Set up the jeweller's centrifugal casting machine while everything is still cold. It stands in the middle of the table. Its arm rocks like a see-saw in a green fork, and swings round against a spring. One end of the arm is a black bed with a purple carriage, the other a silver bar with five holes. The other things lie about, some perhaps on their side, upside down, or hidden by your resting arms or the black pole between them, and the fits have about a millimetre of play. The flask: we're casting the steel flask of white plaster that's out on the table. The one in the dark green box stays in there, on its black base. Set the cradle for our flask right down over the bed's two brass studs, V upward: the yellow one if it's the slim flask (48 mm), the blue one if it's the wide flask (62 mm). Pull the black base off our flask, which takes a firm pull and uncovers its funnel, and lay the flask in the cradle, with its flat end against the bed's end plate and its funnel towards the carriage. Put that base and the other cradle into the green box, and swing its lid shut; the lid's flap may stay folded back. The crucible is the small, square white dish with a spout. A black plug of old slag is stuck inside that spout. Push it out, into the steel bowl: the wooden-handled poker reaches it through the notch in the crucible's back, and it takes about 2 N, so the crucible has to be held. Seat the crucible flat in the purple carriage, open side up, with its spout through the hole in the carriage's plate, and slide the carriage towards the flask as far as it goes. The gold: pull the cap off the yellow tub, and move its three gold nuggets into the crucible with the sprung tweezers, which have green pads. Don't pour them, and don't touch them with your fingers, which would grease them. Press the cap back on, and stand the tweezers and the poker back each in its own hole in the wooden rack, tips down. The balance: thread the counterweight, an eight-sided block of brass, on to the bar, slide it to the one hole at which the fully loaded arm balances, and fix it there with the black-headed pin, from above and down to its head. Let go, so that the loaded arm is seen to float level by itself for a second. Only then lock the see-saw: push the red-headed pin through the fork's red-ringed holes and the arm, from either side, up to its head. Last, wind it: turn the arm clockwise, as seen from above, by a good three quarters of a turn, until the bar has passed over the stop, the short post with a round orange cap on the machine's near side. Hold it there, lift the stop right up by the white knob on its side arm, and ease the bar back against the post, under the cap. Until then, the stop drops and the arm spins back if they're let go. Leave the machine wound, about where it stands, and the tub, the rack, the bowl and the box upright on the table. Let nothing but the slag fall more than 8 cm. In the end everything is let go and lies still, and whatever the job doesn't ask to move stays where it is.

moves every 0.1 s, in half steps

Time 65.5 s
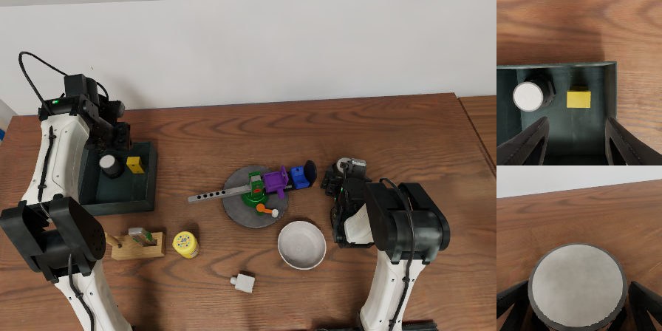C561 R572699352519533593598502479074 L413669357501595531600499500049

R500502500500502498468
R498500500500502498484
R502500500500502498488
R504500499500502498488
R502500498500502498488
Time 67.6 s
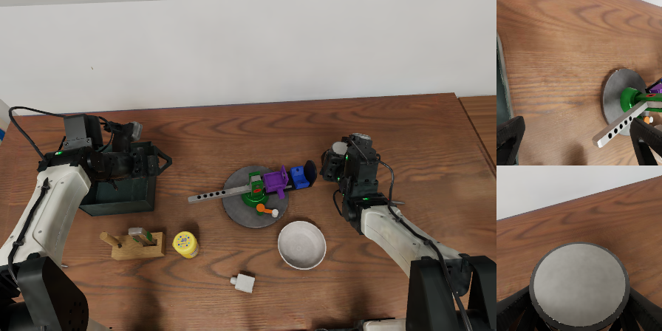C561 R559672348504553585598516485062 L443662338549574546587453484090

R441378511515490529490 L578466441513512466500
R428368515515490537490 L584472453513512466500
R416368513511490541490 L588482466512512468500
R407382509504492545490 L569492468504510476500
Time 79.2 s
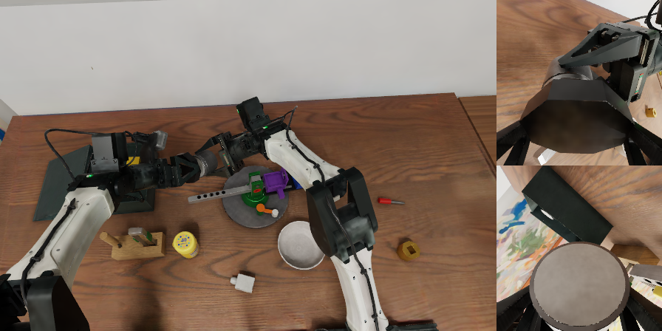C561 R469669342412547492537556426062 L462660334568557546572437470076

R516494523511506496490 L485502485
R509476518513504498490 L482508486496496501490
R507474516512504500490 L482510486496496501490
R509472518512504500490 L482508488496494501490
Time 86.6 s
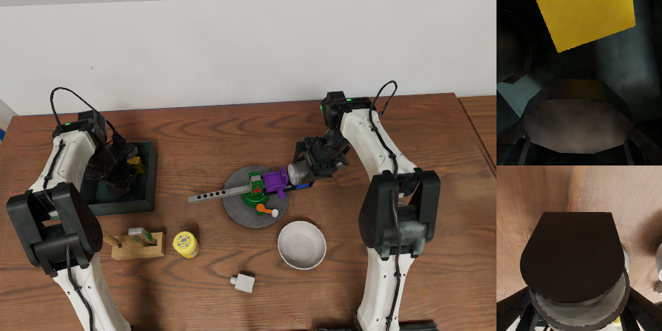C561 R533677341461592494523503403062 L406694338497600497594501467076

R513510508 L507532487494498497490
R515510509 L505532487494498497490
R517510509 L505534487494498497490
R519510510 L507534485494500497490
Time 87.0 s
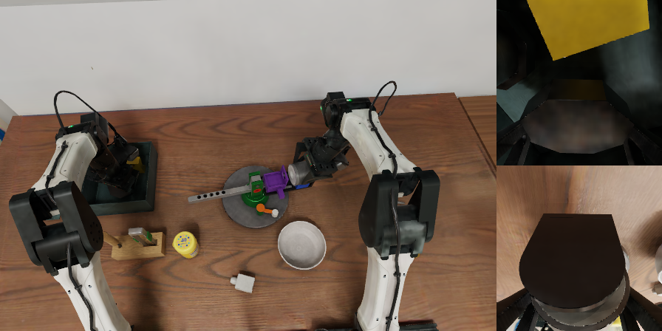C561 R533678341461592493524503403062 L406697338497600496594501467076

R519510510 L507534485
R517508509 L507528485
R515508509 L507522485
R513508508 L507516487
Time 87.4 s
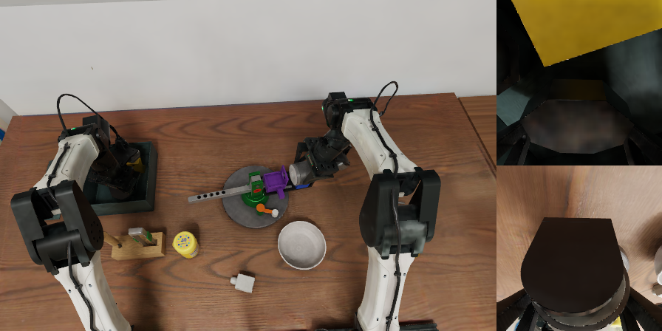C561 R534678341461592493524503403062 L406699338497600496594501467076

R513508508 L507514487
R513508508 L507514487
R511506506 L505514487
R507504503 L504512489
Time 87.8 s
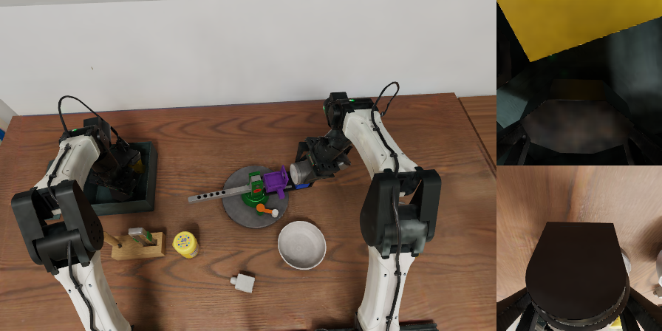C561 R534678342460592494523504403062 L407700337498600494594500467076

R507504503 L503506494
R506502503
R506502501
R506502501
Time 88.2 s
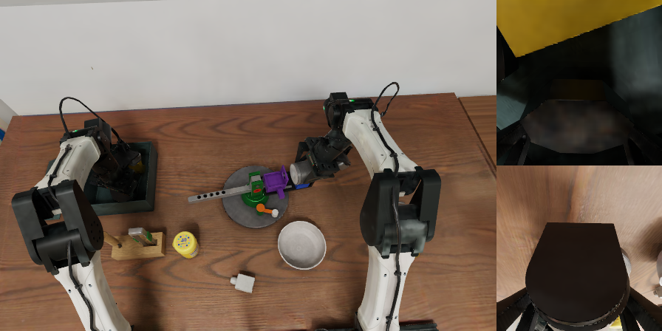C561 R534679342460591494523504403062 L407700337498600494594500467076

R506502501
R506500501
R504500501
R504500501
R504500501
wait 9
R504500501498500498516 L500500500500498500514
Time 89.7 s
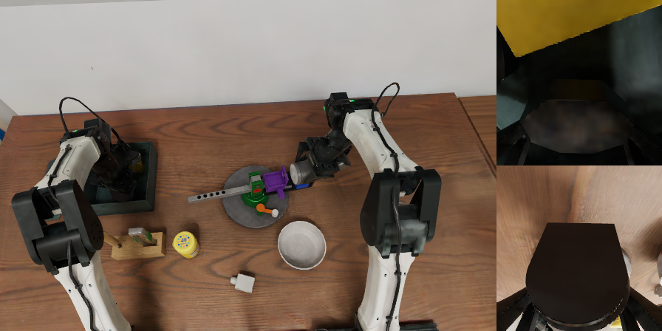C561 R535679342460591494523504403064 L407700337498600494594500467077

R504500501498500498516 L500500500500498500514
R500500502500500500512 L500500500500500500510
R482498501
R478496500499496506500
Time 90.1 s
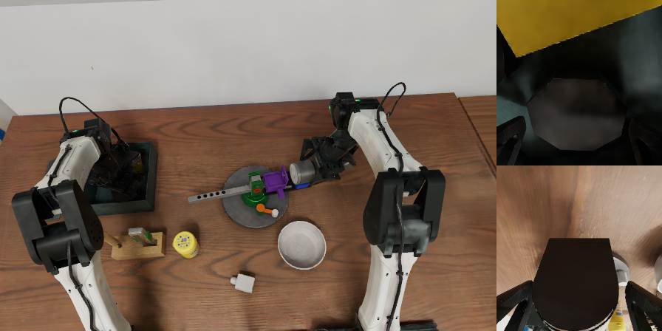C561 R538679343462593496520504402077 L407700337498600494594500467089

R478496498499496504500
R480500496
R483502493
R496480497503500505500 L500456500
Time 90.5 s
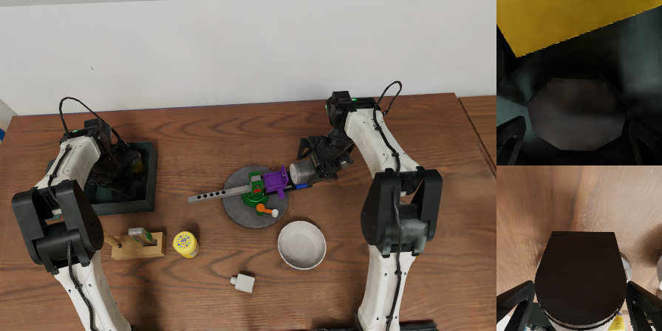C561 R536679343462592495522504403077 L407700336498600493594499467089

R506456503511504504500 L500414498
R513428505518504503500 L496374509506500501500
R519400506522506504500 L493348525516500503500
R525394495522496504493 L493358517522492502477
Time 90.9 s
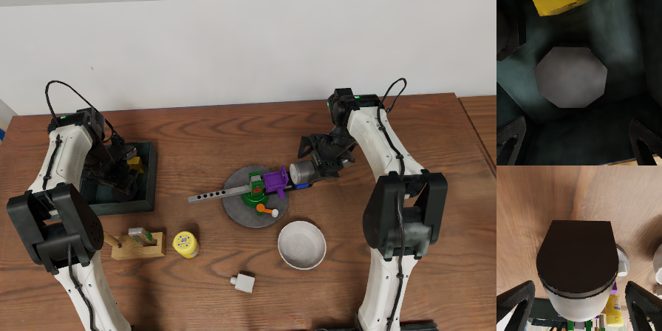C561 R537673342461592497522507403076 L407687334500599488595496468083

R535404488522488504493 L493376505527484499477
R543444465514474503495 L495404483530472491488
R546474450508462501500 L494422468533462486500
R548492438506452501500 L496440455532458482500
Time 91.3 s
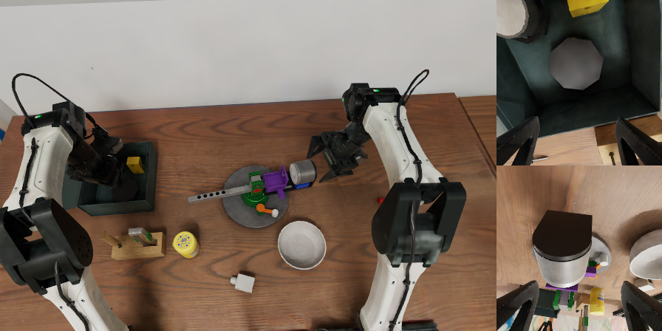C561 R542667336460592494534509406070 L406676331504600501598496480066

R550504428504448501500 L503448452530456479500
R553508424504446499500 L505452452530456479500
R555508423504444499500 L507454454533456478500
R557506425503444496500 L502454458533458478500
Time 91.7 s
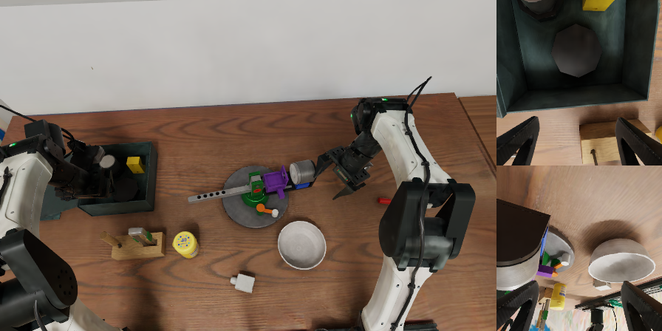C561 R548670325461590480557507418070 L405673323511598517599488502066

R561508426503442496500 L499456461531458475500
R564510431503442496500 L496460465531460475500
R568510431501442496500 L496464469531460473500
R573510436501444496500 L493464470531462473500
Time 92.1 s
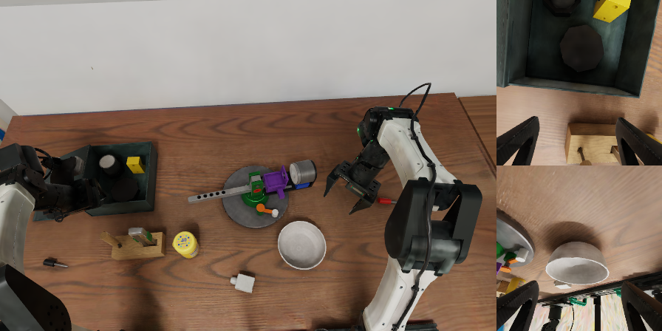C561 R556674315468589468577505436070 L403671317516593534595476521066

R576510441501442496500 L493466474534462472500
R580510444499442496500 L490468478534464472500
R581510446497442495500 L488470479534466470500
R586512451497442495500 L485470483534466470500
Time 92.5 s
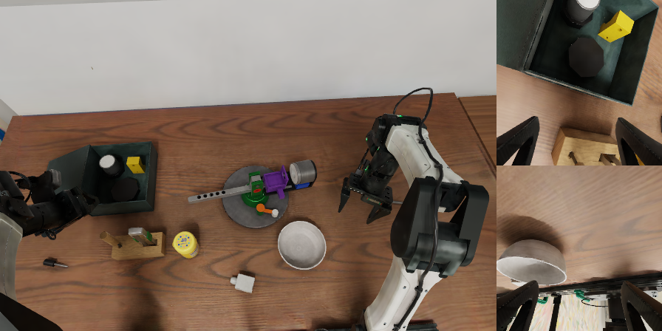C561 R567677308477588459591504459070 L399670313518584551585460535066

R590514454495442495500 L485470483535468468500
R593516458493442497500 L485472485536468468500
R596520465491442496500 L482474486536470468500
R598526467491440496500 L479486490536472468500
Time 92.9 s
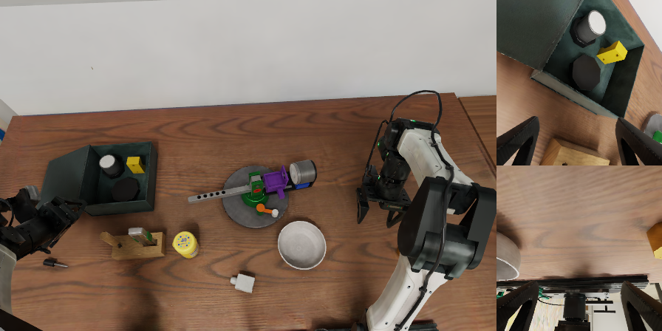C561 R579679304490588454599503485070 L393670310517571569571443542066

R599532470489440496500 L474496495537472466500
R598528467487442495500 L469516502535476464500
R596526467485444495500 L464532507534478462500
R573520471487456495500 L479534504521488465500
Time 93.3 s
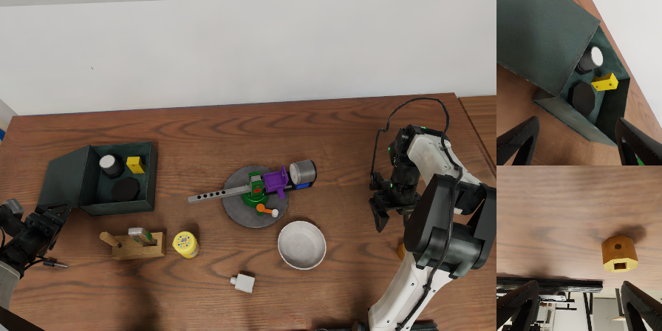C561 R593683302504587451599502511070 L385674311513554583557427538066

R564518471487460495500 L483544505517490463500
R562518473487462495500 L473540515524492472500
R564518471486464497500 L467548514522490470500
R550512473488474498500 L487542504512494470500
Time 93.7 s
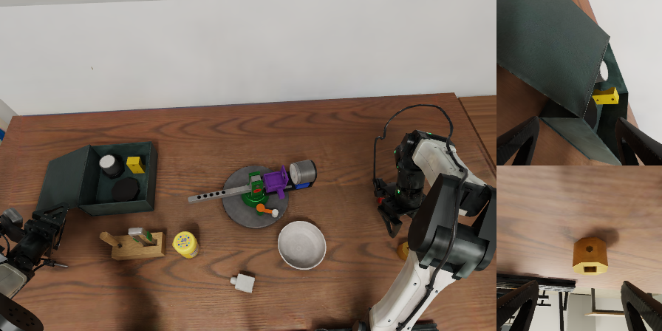C561 R601685301513586450596502529070 L378682313513543589546417533066

R533508474490482498500 L489530502511496474500
R518506479492490499500 L484518507514496482500
R514504480493496497500 L483524505512496482500
R512504482494498497500 L487524504510496481500
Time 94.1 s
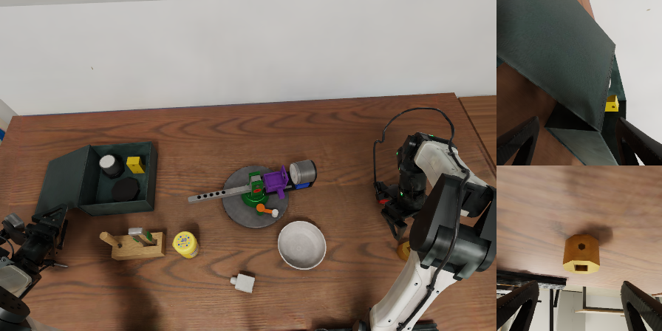C561 R603686300516585449594503534070 L375687315513536592539412529066

R512504482 L489518502509498485500
R509504485 L491512502507498487500
R507500493 L492510500506498489500
L489508502506498491500
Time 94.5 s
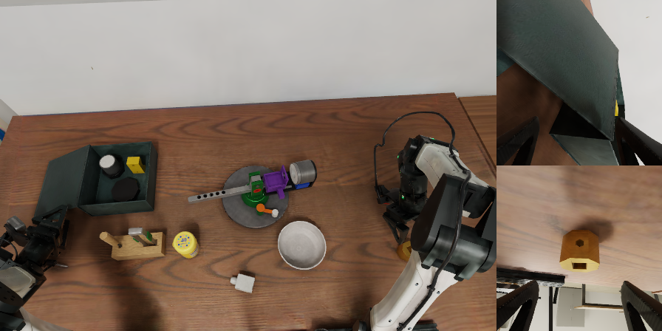C561 R604686298517583447594503534070 L374690316513532594534410526066

L487510502505498493500
L487508504505498493500
L489502502505500495500
L491496502
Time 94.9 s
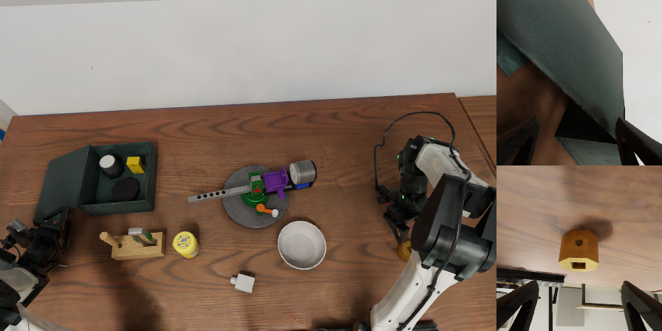C561 R605686298517583447594502535070 L373692316513531594529408526066

L491490502
L489488502
L489490502
L489490504505500505500
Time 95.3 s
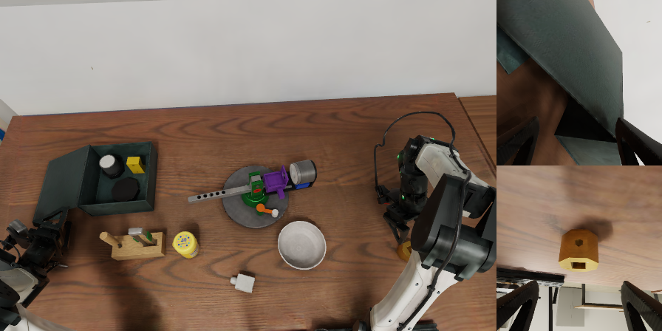C561 R605686298517583447594502534070 L373692315513530595529408525066

L489490504
L493492503
L496496501
hold
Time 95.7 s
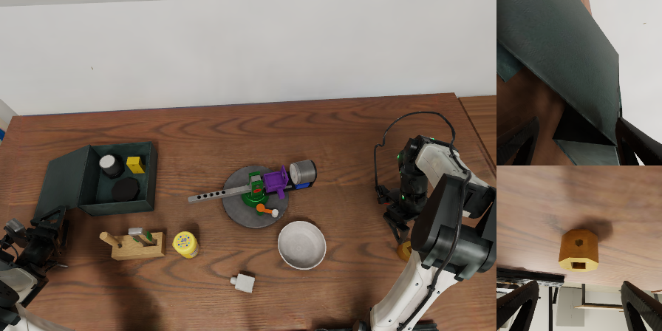C561 R605686298517583447594502534070 L372691316513529595530408524066

hold
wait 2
R502518488 L499500526500502500500
R506536477 L501498551
R506544467498500500494 L494492556500504502500
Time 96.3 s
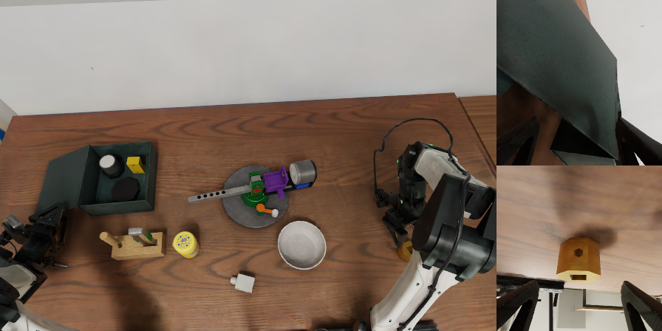C561 R605691296517584448594502533069 L371690319513528595531408522066

R508540467498498500494 L494490552499504504500
R509530473 L479482525502504509500
R510524478 L470478507504504513500
R511514486 L467462500508508520491
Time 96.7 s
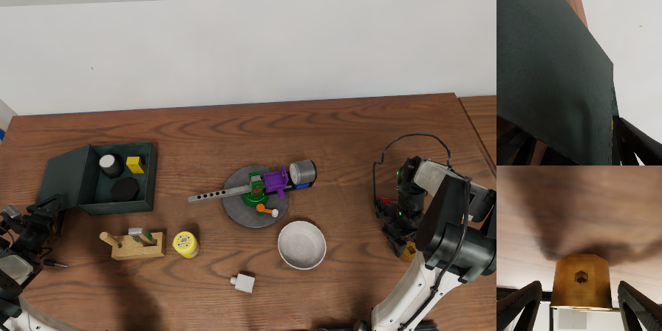C561 R606698291516583447594502533065 L368689323515527595532408521063

R508508489 L466448498513512529491
R505502495 L476428496517512540500
R505498497 L491412496519512548500
R504496501 L514398501518512556490
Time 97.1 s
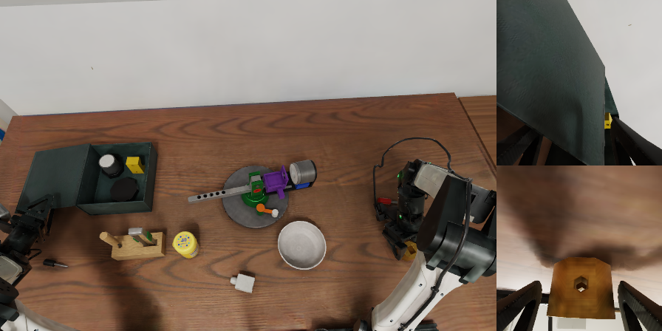C561 R606699290516583447594503534065 L364683323516524596545412515055

R504496501 L530384504519512563490
R504498501 L550392503516512564489
R504496501 L564414504515510562493
L570440507511512559500
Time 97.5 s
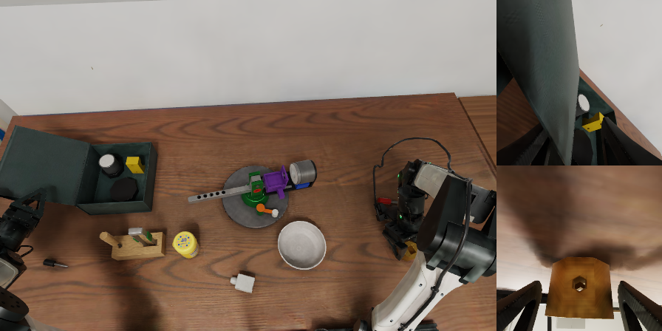C561 R607699290517583447594502534065 L369669322514520597569428505041

L570458507510512557500
R500498500500500498467 L570470509510516557500
R500498500500500498467 L569476511512518555500
R500498502502500498484 L567480511514522556500
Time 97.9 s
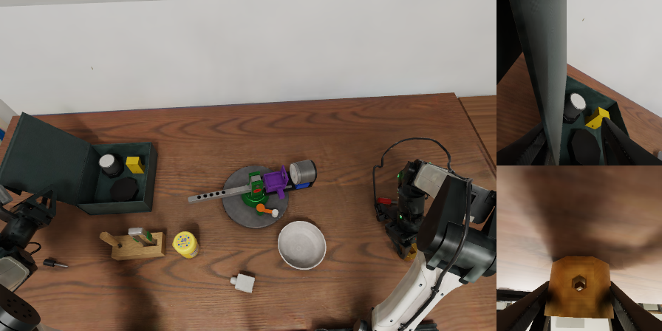C561 R607699290518583447594502535044 L377665324516519597585447497041

R500498502502500500488 L563484510514524554500
R500498502500500500488 L556488506514526554500
R500498502500500500488 L552490506514528554500
L556492506514526556500
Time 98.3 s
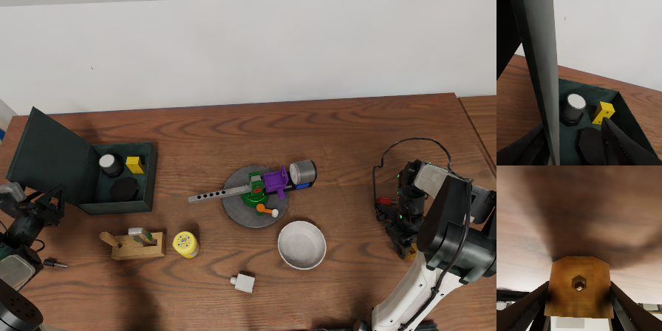C561 R607699290518583447594502535044 L380665325520518596593467487041

L562496507516526558500
L568500507516524558500
L570504505516522556500
L578514507514522554510
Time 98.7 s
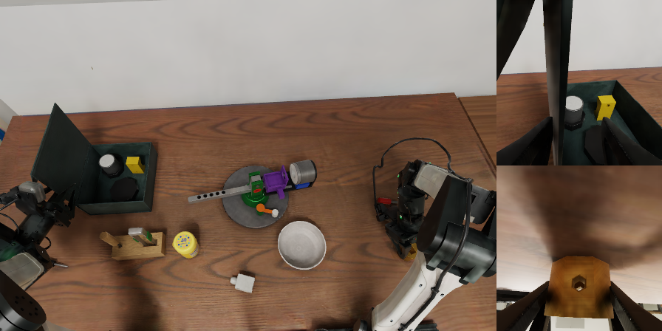C561 R607699290518583447594502535044 L388666326526518595597497474043

L581522511514522554510
L577534510514522554505
L568546509512520553500
L555562502508514546500
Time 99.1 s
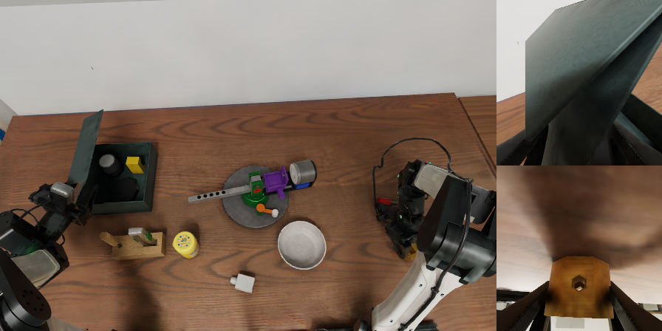C561 R607699290518583447594502535044 L398669329533517593590525464051

L551566497504512542500
L544560494504508535500
L536554491502504531500
L522542480500502522500
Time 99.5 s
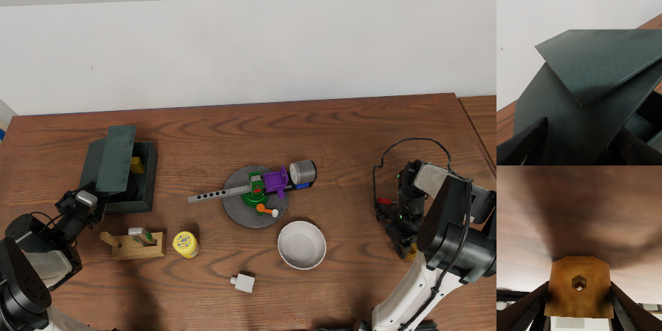C561 R607699290518583447594502535044 L404677328535520592582541460051

L511534472497500516500
L502518466498498510500
L501512464
L500504465
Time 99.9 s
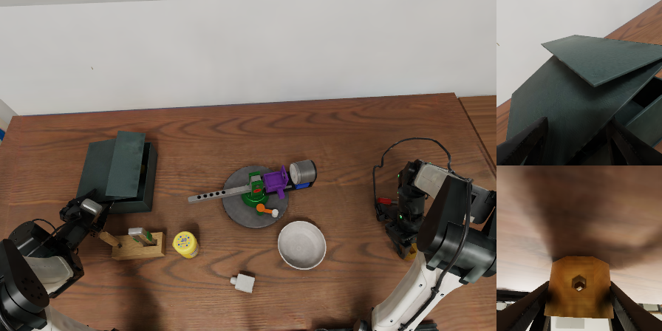C561 R607699290518583447594502535044 L403680324533522592581544460051

L504498476
L506492479
L506488479
L505488474
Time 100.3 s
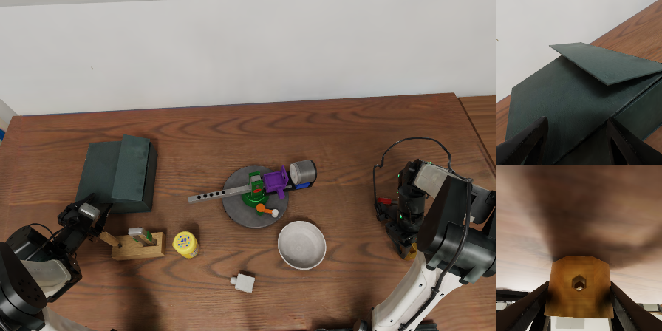C561 R607698291518583448594502535044 L402681322533523592581543460051

L505486474
L508488477
L512490482
L513490486
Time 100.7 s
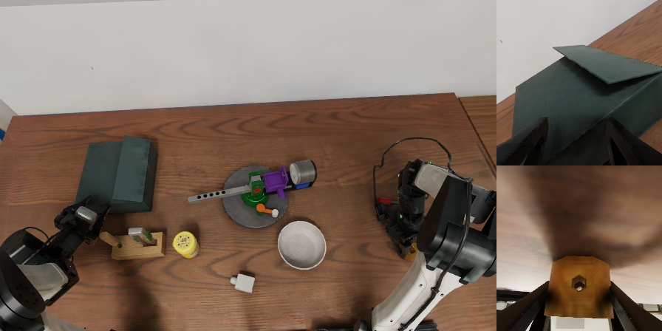C561 R607698291518583448594502535044 L401680320533522592581544460051

L512492488
L512492488
L512492490
L512492490
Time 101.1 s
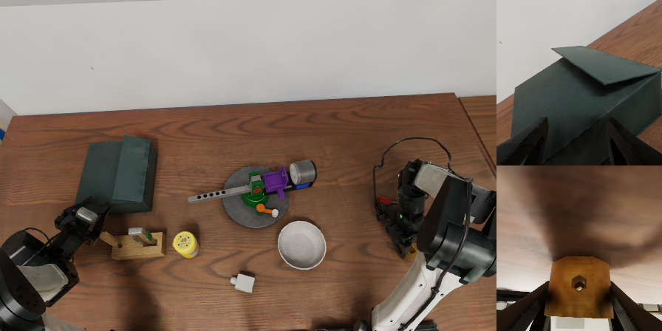C561 R607698291518583448594502535044 L402680319534522592580544460051

L507494493
L505498495
hold
hold
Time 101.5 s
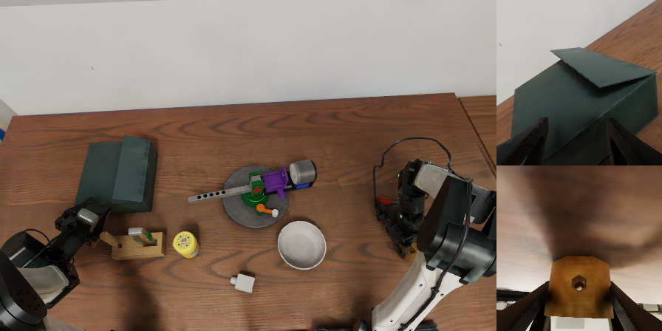C561 R607698291518583448594502535044 L403680318534522592580545460051

hold
hold
R496466501 L476478496
R491432502502498500490 L453458489
R468430508516498503490 L446432494503500507518
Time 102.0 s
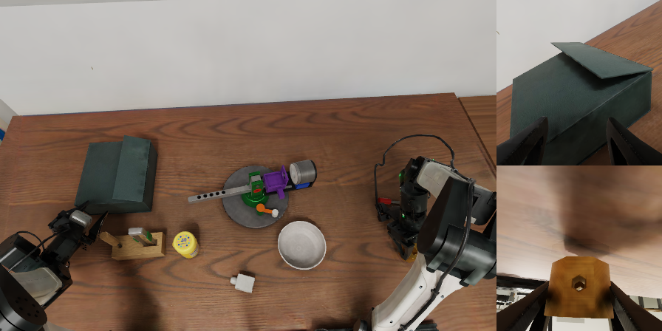C561 R606693289516582445594504534044 L400679316534525591583537459055

R444442518530498504490 L451420501504500513518
R430462513529498509490 L469430502503502515509
R413482500526502515490 L481434503497498516500
R407492495525504517490 L493438503490496512500
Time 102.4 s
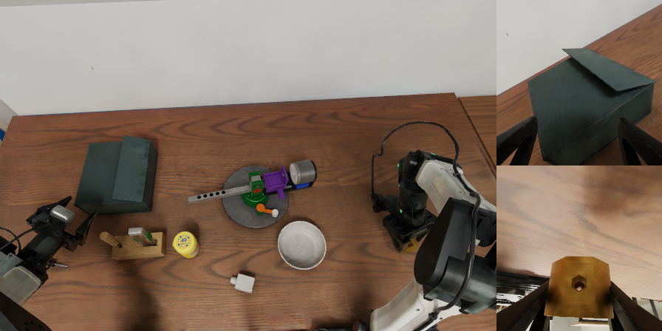C561 R597685292516590459593501538044 L397670314534530589584533457068

R398492499529504518490 L497434504485494514500
R426498502524506515490 L488448510491494517500
R427498500523508517490 L492452511489492516500
R419500499523508517490 L500456508480492510500
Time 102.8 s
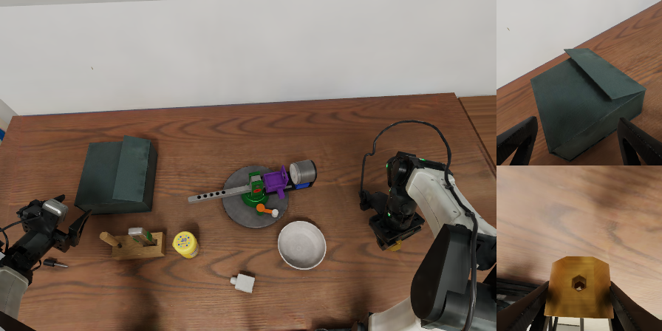C561 R586682292511595472592501538044 L398663311531539587586528457068

R400494500529506520490 L507444505476490510500
R424496502523506517490 L494448511487492516500
R425496500521508516490 L496454509485490515500
R418498501523508517490 L506464503478490508500
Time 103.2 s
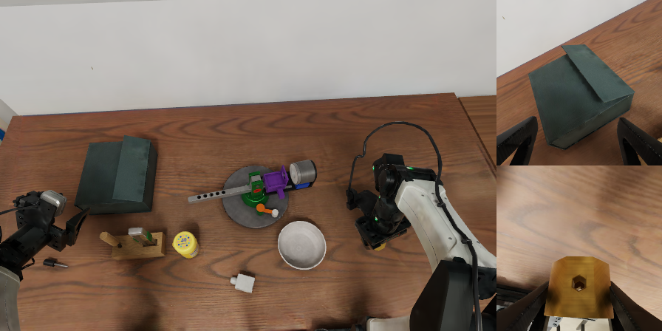C561 R575680292506599484592500539044 L401657310527550582587524457068

R402494502529506520490 L512456500474488507500
R427498500521508518490 L500456508484490509500
R425500500519508520490 L503462507482488509500
R416504501521508520490 L513470498477486504500
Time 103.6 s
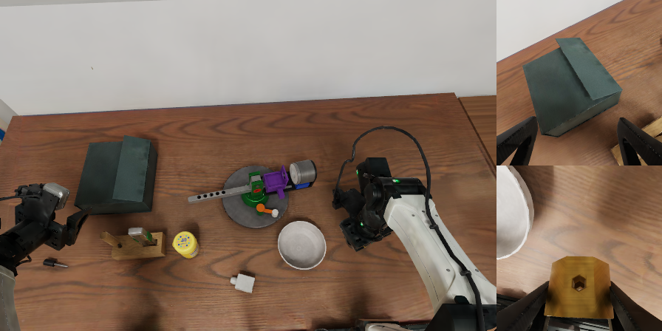C561 R564678293501600498592500540044 L405652308524560576588519457068

R402500500527506521490 L521466496473486503500
R396500501530508524490 L523462494472484507500
R396504499528508526490 L526468493472482507500
R399508497526510525490 L526476491473480505500
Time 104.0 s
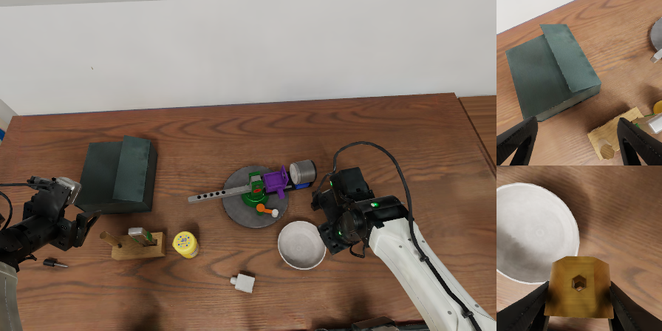C561 R550677294493598516590499543044 L412649305522572565590511458068

R399512495524510525490 L529482489471480505500
R401514498524510525490 L533486488471480505500
R405518496524510523490 L535488486471480505500
R411522498524512523490 L535488486473478505500
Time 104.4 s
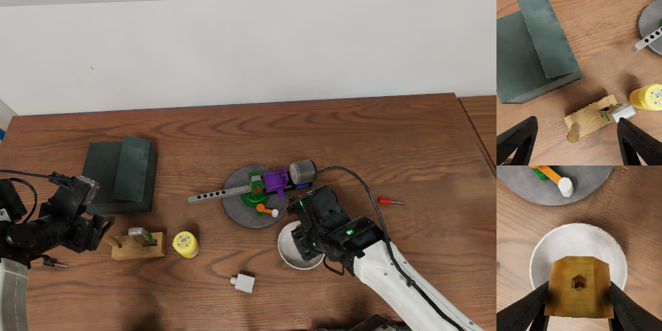C561 R533679295482593532590502544044 L421649300520583552592502461068

R415524498525512521490 L535486486473476505500
R418526501525512519490 L535486486473476505500
R449520501516512513490 L517486497482480507500
R451524501516514511490 L517486497482480507500
